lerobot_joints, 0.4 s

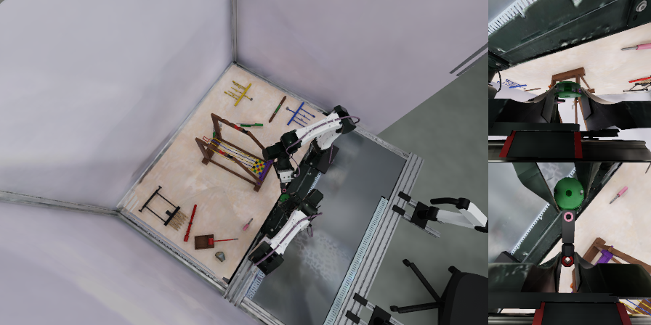R joints 53 85 69 -61 -42 -71, 102 -22 160, -45 54 -71, 78 63 -1, 25. L joints -102 76 62 -74 -13 101, 30 67 155, 21 -10 -97, 39 92 -1, 54. Camera 128 300 1298, 15 -24 -96, -84 -54 1
{"right_j1.pos": 52.9, "right_j2.pos": 85.2, "right_j3.pos": 68.5, "right_j4.pos": -60.8, "right_j5.pos": -41.7, "right_j6.pos": -71.2, "right_grip.pos": 28, "left_j1.pos": -101.9, "left_j2.pos": 76.0, "left_j3.pos": 62.5, "left_j4.pos": -73.6, "left_j5.pos": -13.5, "left_j6.pos": 100.9, "left_grip.pos": 60}

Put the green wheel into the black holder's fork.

{"right_j1.pos": 52.9, "right_j2.pos": 85.2, "right_j3.pos": 68.5, "right_j4.pos": -60.8, "right_j5.pos": -41.7, "right_j6.pos": -71.2, "right_grip.pos": 0, "left_j1.pos": -101.4, "left_j2.pos": 76.3, "left_j3.pos": 62.9, "left_j4.pos": -73.5, "left_j5.pos": -13.5, "left_j6.pos": 101.6, "left_grip.pos": 14}
